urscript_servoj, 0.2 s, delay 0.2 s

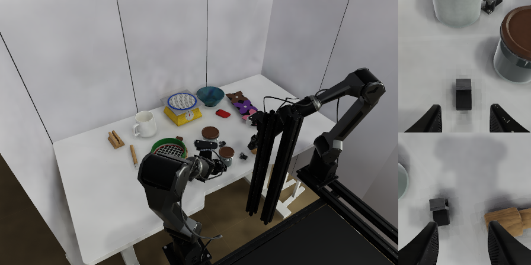R joints 59 73 -34 -31 37 70, 187 -120 74, 44 19 -88, 24 -97 -9, 36. L joints -56 73 -20 -77 -14 66, 199 91 61, 54 -47 -70, -65 -76 1, 35. Camera -393 497 848, 64 -40 -66, -53 -85 0
servoj([1.0342, 1.2711, -0.5886, -0.5430, 0.6378, 1.2132]) # right
rq_move(163) # right
servoj([-0.9828, 1.2690, -0.3498, -1.3406, -0.2386, 1.1571]) # left
rq_move(167) # left

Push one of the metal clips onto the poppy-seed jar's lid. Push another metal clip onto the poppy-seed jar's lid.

servoj([1.0943, 1.3441, -0.6368, -0.5367, 0.6705, 1.1690]) # right
rq_move(164) # right
servoj([-0.9808, 1.2739, -0.3412, -1.3415, -0.2344, 1.1614]) # left
rq_move(169) # left
